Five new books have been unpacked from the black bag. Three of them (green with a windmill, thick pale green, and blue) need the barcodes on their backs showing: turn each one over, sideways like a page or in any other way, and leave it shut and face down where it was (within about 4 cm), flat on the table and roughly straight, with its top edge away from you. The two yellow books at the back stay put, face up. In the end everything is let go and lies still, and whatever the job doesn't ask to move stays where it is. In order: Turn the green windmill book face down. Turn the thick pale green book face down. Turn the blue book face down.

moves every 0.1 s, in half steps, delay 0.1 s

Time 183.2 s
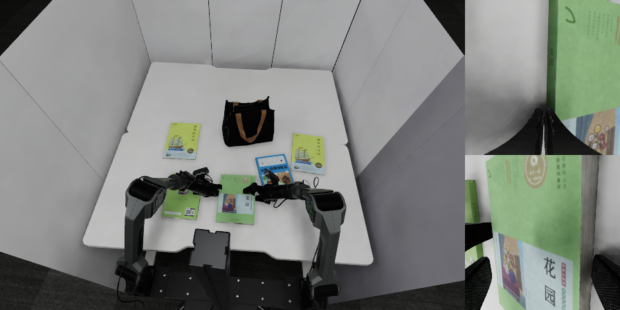C556 R522762371428566522566575494080 L486769375554583515584446494000

R436508466495484514500 L554514438483518493500
R431508465493482515500 L556514434483518493500
R433508464493482513500 L556514434483518493500
R433508462493482513500 L556514434483518493500
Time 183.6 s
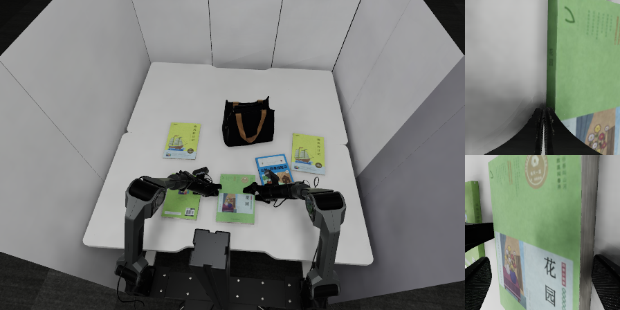C556 R522762372427564522565576495080 L486769376554583516584446494000

R433508460493484513500 L556514434483518493500
R433510460493484511500 L556514434483518493500
R433510460493482511500 L556514432483520493500
R433508460493482511500 L556514434483520493500
R433508460493484511500 L556514434483518493500
R433510460493484511500 L556514434483518493500
R423480461491480515491 L556514434483520493500
R413452462489476519491 L556514434483518493500
R403430460489474521495 L556514434483518493500
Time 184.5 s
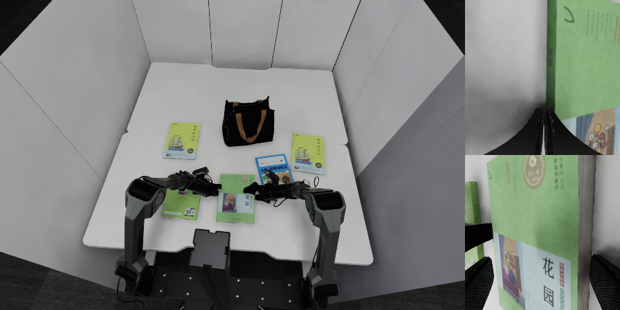C556 R522762372427565522566575494075 L486769376554583516584446494000

R409422460491476509479 L556514434483518493500
R417416458490478497479 L556514434483518493500
R415416460491480487480 L556514432483520493500
R413426460493482482489 L556514434483520493500
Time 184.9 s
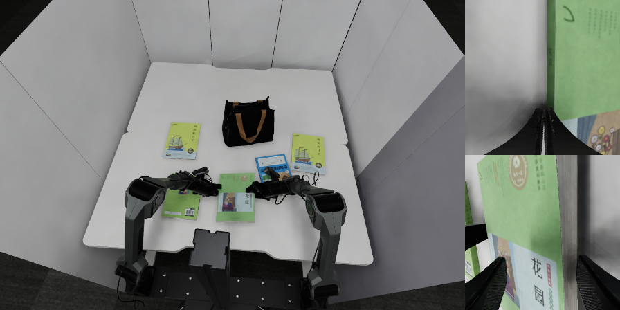C556 R523759372434573518573568491052 L486769376554583516584446494000

R415440462493484478487 L556514434483518493500
R417450462492488474490 L558514432483518493500
R414452468496492472490 L556514434483520493500
R410452474500496470494 L556514434483520493500
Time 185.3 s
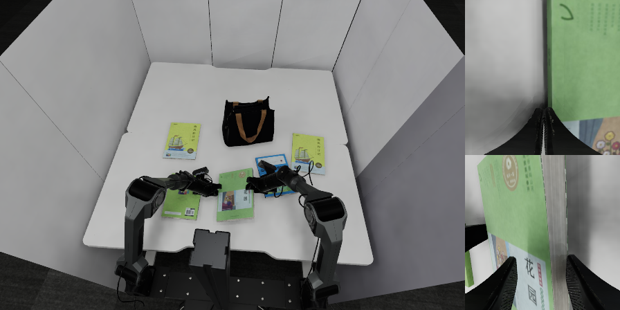C556 R522752373450585517585552492037 L486769376554583516584446495000

R400450479504496470494 L556514434485520493500
R390448481508496467500 L556514434485522493500
R380448478512494469500 L546512445488518495500
R370448479518492473500 L537512455490516495500
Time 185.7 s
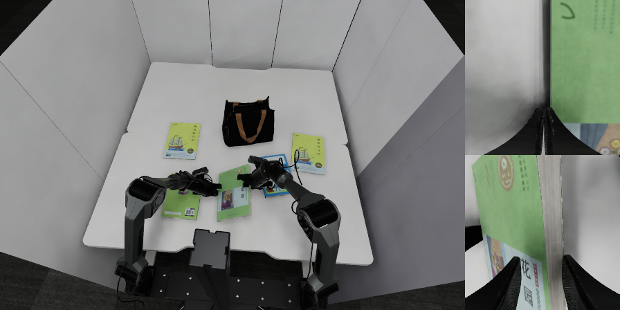C556 R516743373477595520597525494031 L486769376554583516584446495000

R372460481527490480500 L530510466494512496500
R379474482531488486500 L520510475496510498500
R389490483535488490500 L511510485498508500500
R401502485535486490500 L504508496500504500500
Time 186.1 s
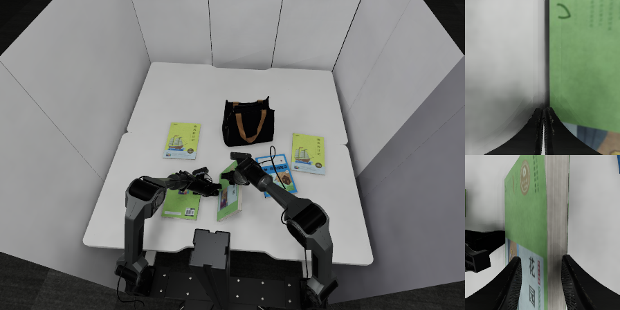C556 R505733373489594534599511500030 L486769376554582516584446495000

R417516486529486486500 L500498494499502490500
R431524489523488482500 L498490494497502480500
R443532490517488481504 L473482492495502492500
R453536489515490479500 L449476489497502508500
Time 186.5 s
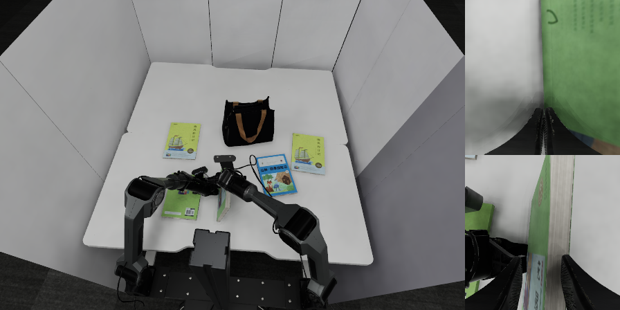C556 R494729373493586551600503508031 L486768377558580517581442494000

R465540488512492477500 L429470491497502512500
R473542490511494479500 L421466493497502508500
R479542491507494480500 L419466493
R487542491503496484500 L445476490
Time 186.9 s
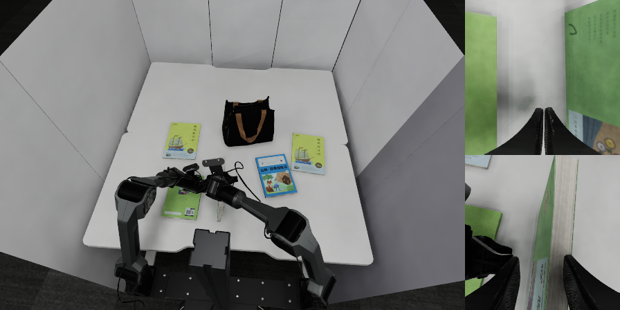C556 R488729373498580560599492513034 L474764378554582517584446493000

R485544491505496482506 L445482488
R483544491506494478506 L437484486
R482546493510494475500 L425482487496504498500
R485544493507494480500 L441486488
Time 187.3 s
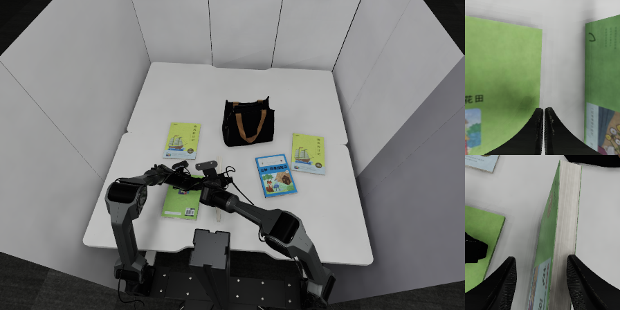C556 R484729373502575566597484516039 L463761379554582517584446495000

R488546495507494480500 L441490488498506500500
R488548495508494475500 L435492488498506498500
R482548493510492473500 L425490489498506498500
R487548493507494480500 L443490492
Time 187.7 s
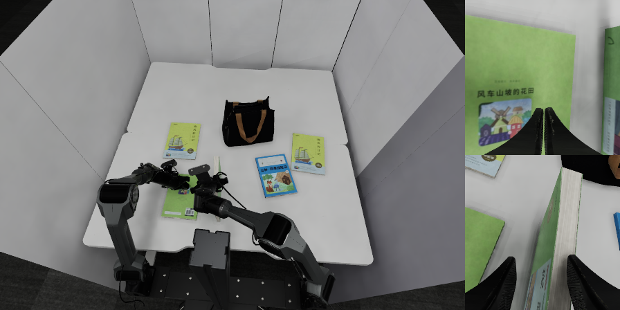C556 R480730373506569572594472519039 L451760379554582517584446495000

R490550495507494480500 L443490494498506500500
R492552495508494475500 L436488496498506500500
R490554495508492473500 L430490497498506498500
R490556497512490467500 L452494495
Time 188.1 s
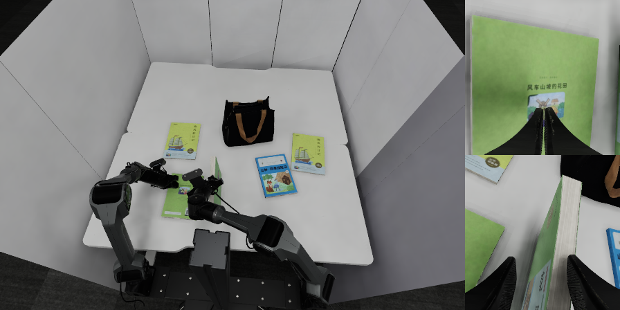C556 R477731373508561579590461521039 L440758380554582517584446495000

R492558497516486463500 L481500491498506498500
R492526499514490473500 L501502488496506498500
R494494502509494487500 L507502487496506498500
R500488502504498494500 L505502490496506498500
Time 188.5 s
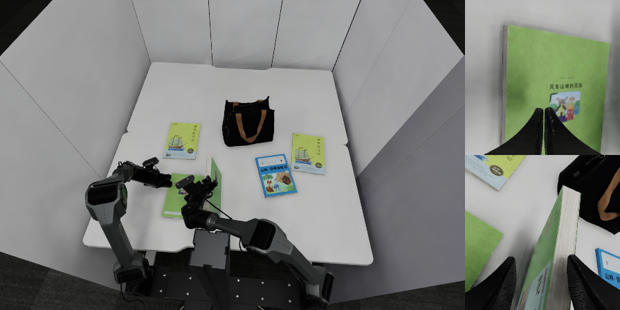C556 R474732373510551585582447523039 L434758381554582518584446495000

R508492501502500498516 L505502490496504498500
R514494503500500500516 L505502492
R528498502495508508528 L504502494
R538502503491516519521 L502502496
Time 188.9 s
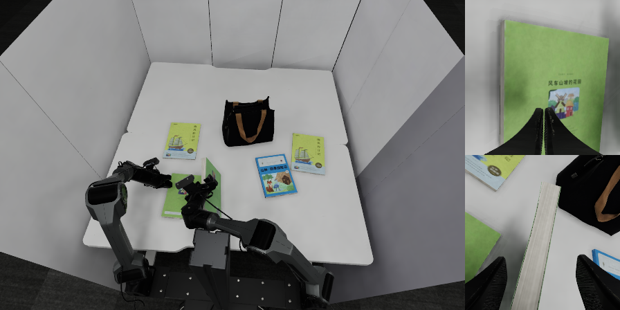C556 R474731373510550586581446522060 L434758380555582516584445494000

R542510505486522527529 L502502498
R542514503484524529521 L502500498
R532514502487518521510
R522520501489516521500
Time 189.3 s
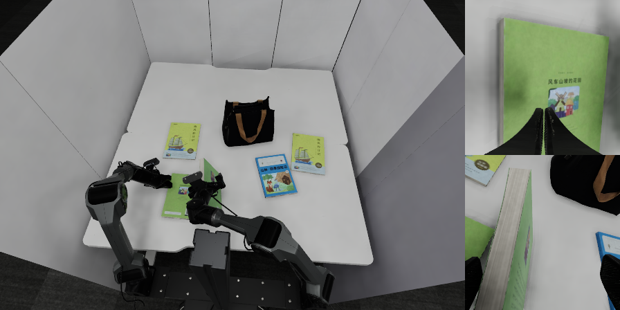C556 R480732373513557581590458515095 L435758380555582515584445494000

R512522497492516523500
R506520496492514523500
R500512498490516527487
R494510502488520531487
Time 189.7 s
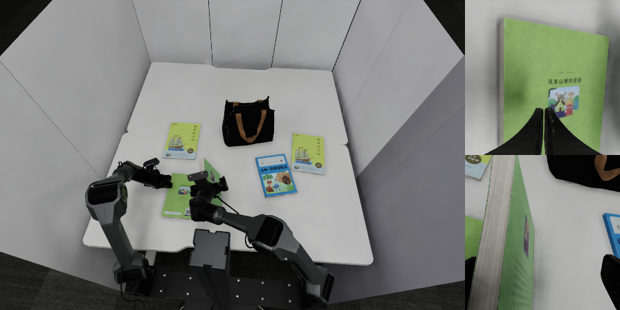C556 R482735373513562577595469509093 L435758380555582515584445494000

R488504507492516525460
R485500509497508514460
R488500507498504506460
R494500504500502502460
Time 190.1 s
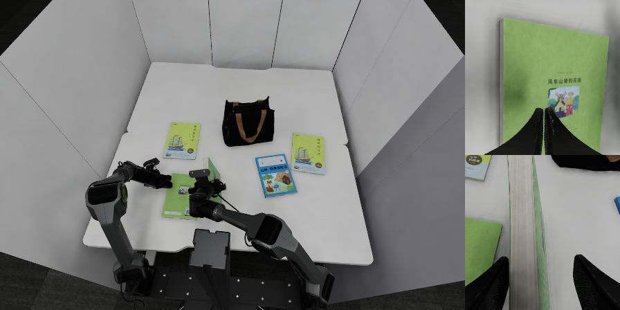C556 R479736373511567573598481503037 L435758380555582515584445494000

R500500502500502500463
R502500502500502500477
R498502500500502504478
R498502500500502504478
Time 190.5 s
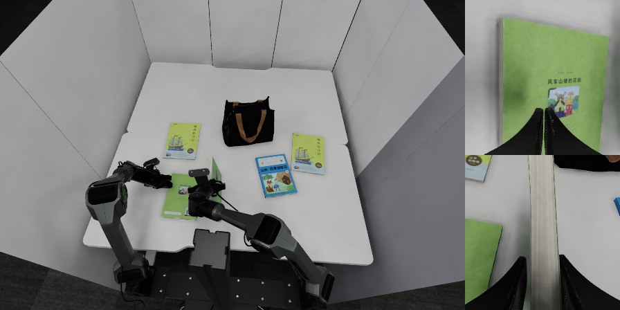C556 R480736374512567573598480502022 L435758380555582515584445494000

R502482500500500502490
R504462500500500498490
R516450499503498490490
R528438496505496482490
R550440495508494473490
R568444495512492471490
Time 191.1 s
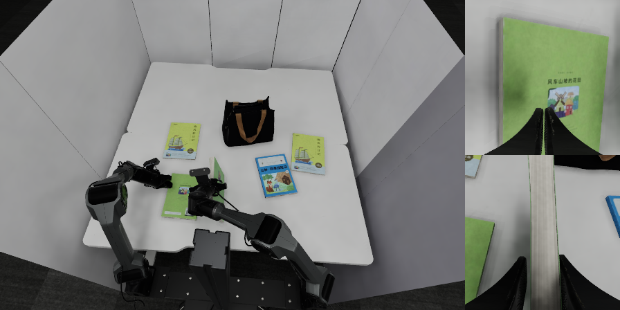C556 R484734373518567572596473502022 L435758380555582515584445494000

R582460494514490467490
R586474494514490467490
R560474500512492477490
R548484503513492483490
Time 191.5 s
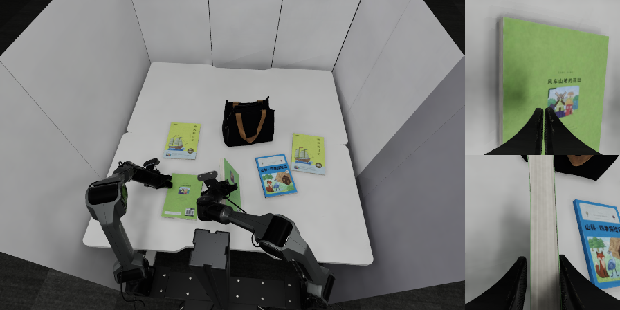C556 R496733370526562574590457504022 L435758379555582515583445494000

R546494501513490483490
R540506501513490485490
R530514504511492489490
R509506507510494495490
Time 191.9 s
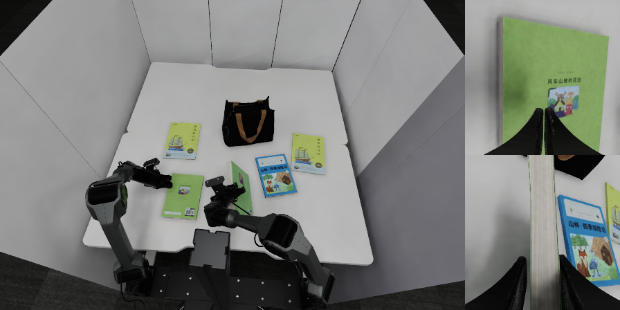C556 R504738369529557576586449505022 L435758379555582515583445494000

R493502509508494497490
R492496507506494498514
R498492506506496498510
R490500503506496498525
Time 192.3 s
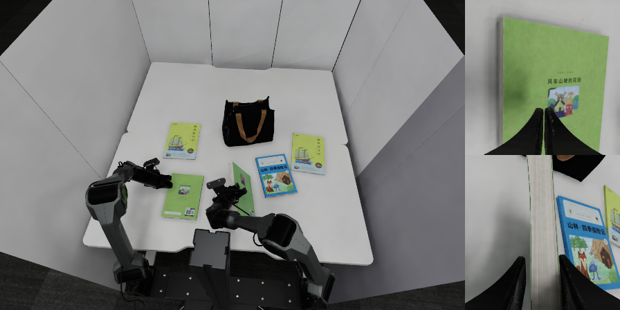C556 R505739370529555578585448505032 L435758379555582515583445494000

R482510501506494496518
R470528500508494493527
R462538499510494493519
R464550496510494493526
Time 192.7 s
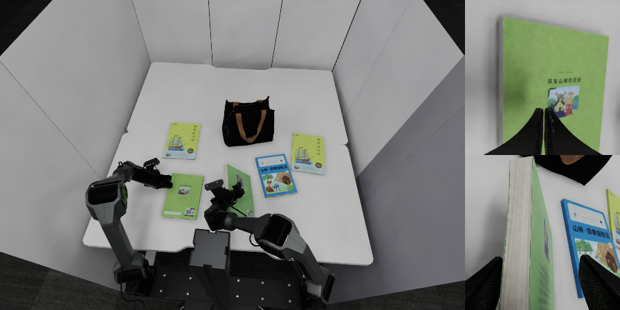C556 R502743371528553580584447506063 L435758379555582515583445494000

R468554496512494493518
R476556498510496495517
R480556499508498497510
R486530501506500498505
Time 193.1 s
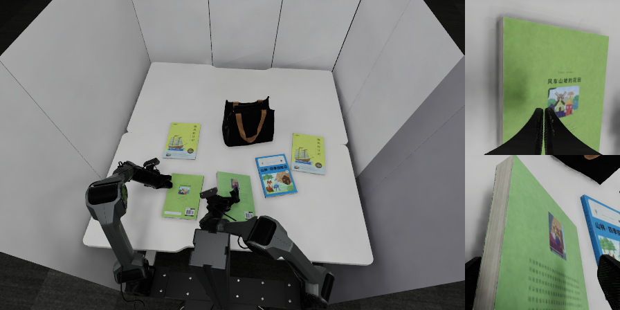C556 R497756370527550582583444507092 L435758379555582515583445494000

R484522501
R478520501
R482512501506498500500
R476498498506498500500
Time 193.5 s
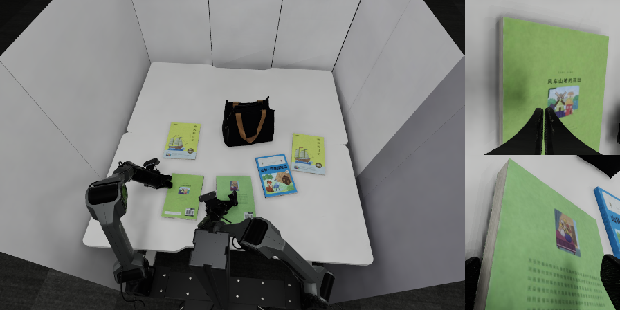C556 R495763370528550582583444506095 L435758379555582515583445494000

R472496496
R472496496
R473496492
R477498492
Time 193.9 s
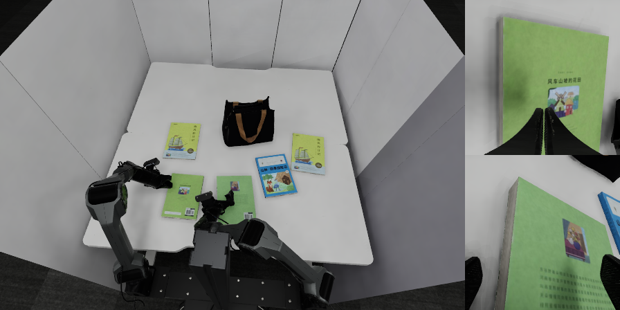C556 R491763371527548583584445504095 L435758379555582515583445494000

R479498491
R479498491
R479496491
R481498491
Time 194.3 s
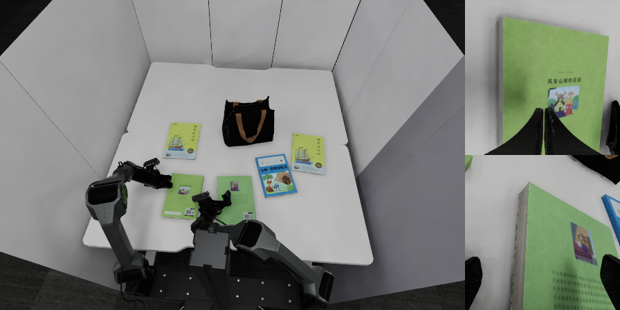C556 R488763370527548583584445504095 L435758379555582515583445494000

R487498491
R493498490
R495498492
R495498492
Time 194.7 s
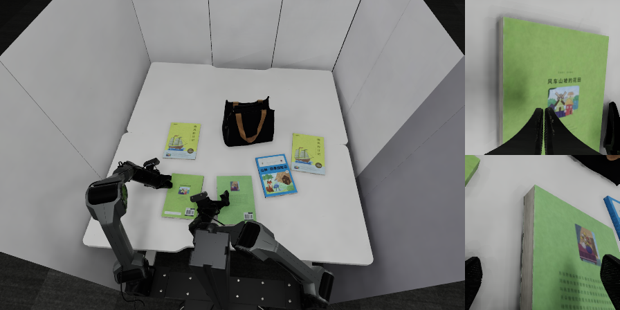C556 R486763370527548583584445504095 L435758379555582515583445494000

R495498492
R495498492
R498498494
R498498496
hold
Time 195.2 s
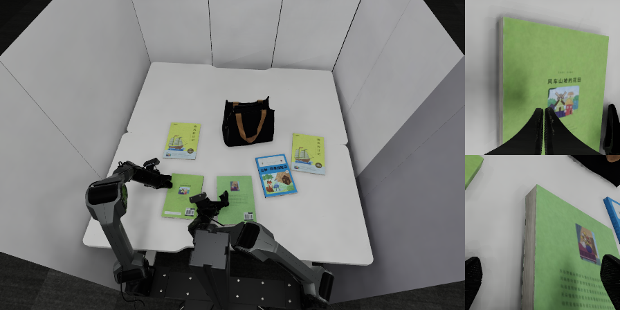C556 R486763370527548584583444505095 L435758379555582515583445494000

hold
hold
hold
R506470502495500510500 L521494513502498502500
R512442505489500521500 L542488525
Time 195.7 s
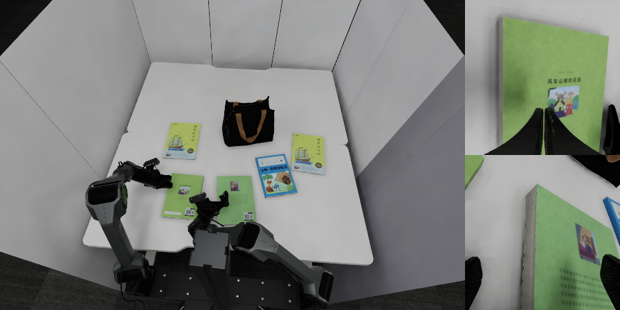C556 R486762369527548583582444505095 L435758379555582515583445494000

R517428507488498525500 L550484535504494504500
R538446524484500523500 L551484543506492506500
R561474536477500518500 L551486545507490508500
R573492543473502514500 L551486545507490508500
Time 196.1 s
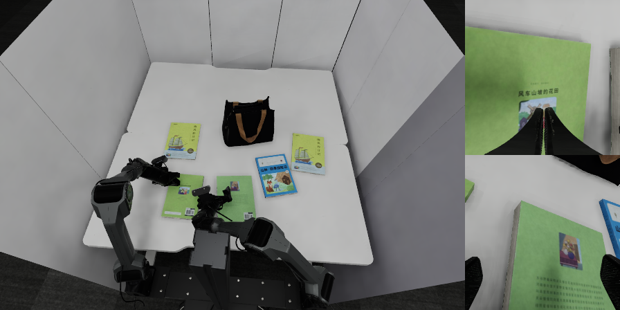C556 R490752371521558579589455509095 L446756383553583515584447495000

R579496541473502516500 L555488544508490505500
R577496537471500518500 L557490542508490505500
R570496531473500520500 L555492540506490506500
R572496529473500522500 L561494540506490506500
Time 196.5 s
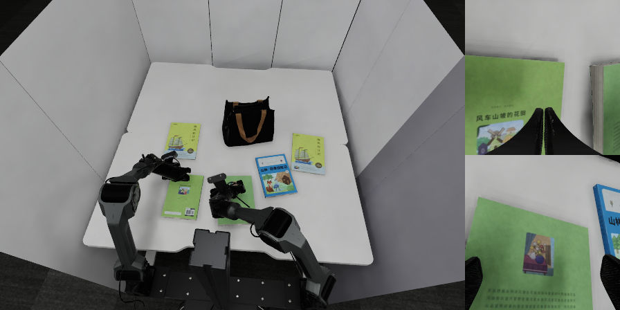C556 R502751377519569570592463512095 L455754387551584519586448497000

R574496525472500524500 L567498540506490506500
R561496520477500522500 L556502534506490504500
R559496518478500526493 L560502532506490504500
R561496516478500530493 L566502534506490506500
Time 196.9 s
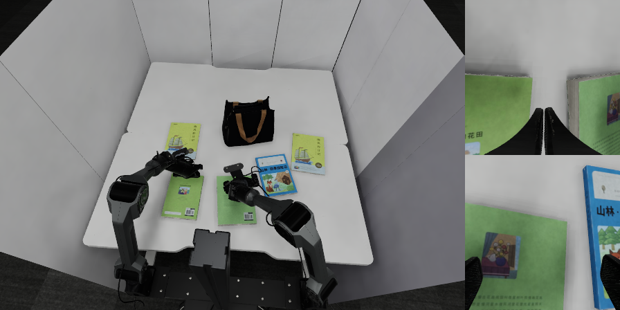C556 R515750381513581558596475514093 L466753391549585521587450499000

R547496513482498525500 L556502530506490504500
R549494515484500527495 L560502528506490504500
R551494515484500531495 L566502530508490503500
R539492513488500529500 L558502528508492503500
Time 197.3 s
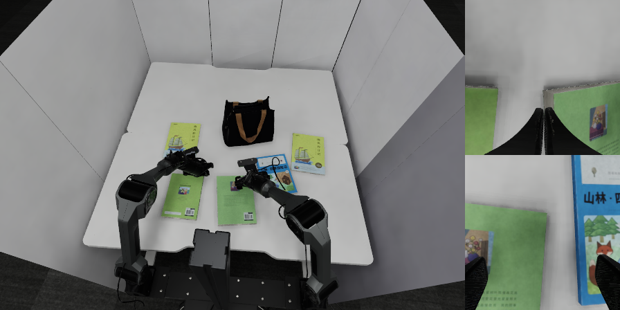C556 R525751383501589545599492515084 L478754394545586525588453501000

R543492519488502531500 L564502526508492503500
R548492521488502533500 L570502523508490501500
R540488521494500528500 L562502522508490501500
R542484527496504532492 L567502519508490501500
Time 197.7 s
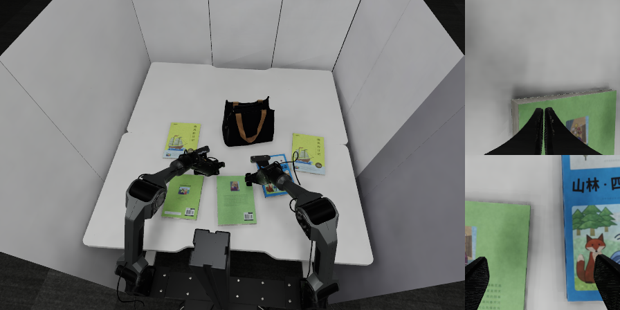C556 R533752384486593534599510513084 L489754395543586528589455503000

R548484533498504534492 L574504521508490501500
R540484529498504530500 L561502520508492499500
R548488531498506530500 L567502515510492499500
R554496530496506532500 L573502515510492499500
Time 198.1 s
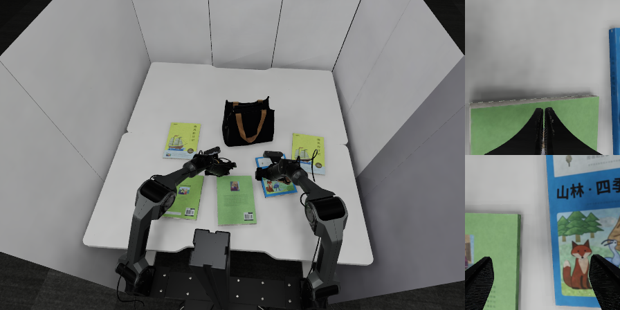C556 R539750388471590532596527510076 L500755395541586530590456506000

R548500527498504528500 L565502514508492499500
R558502530500506530500 L571502509508494499500
R564502534500506534500 L575504507508494499500
R556500530500504528500 L565504506508494499500
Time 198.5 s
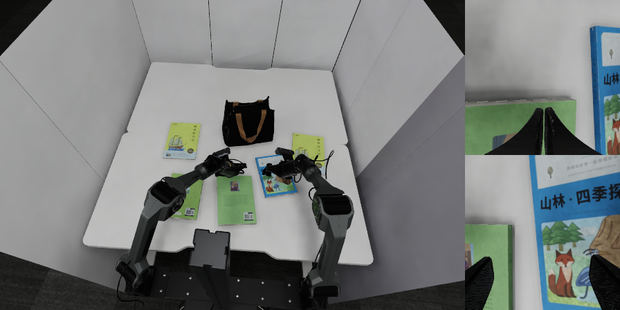C556 R548750392456584531589544506076 L512756396539585535590456507000

R564502530502506530500 L566506500506494500500
R570502527504506530500 L566508498506494500500
R568502525504506530500 L564508498506494500500
R564502524506506524500 L554508496504496500500
